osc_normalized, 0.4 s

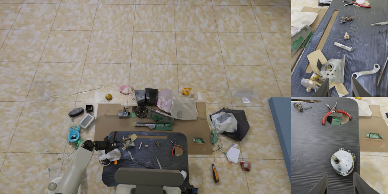R 243 -226 88, 87 8 -48, 9 -100 0, 30. L 469 208 117, 23 -84 -49, -97 -24 -3, 27. Camera 60 -2 1487, 49 3 -87, 4 -100 -1

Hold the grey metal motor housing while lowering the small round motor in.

[0.031, 0.007, -0.072, -0.010, 0.005, 0.017, 0.33, 0.010, -0.061, -0.079, 0.011, 0.001, -0.040, 0.41]
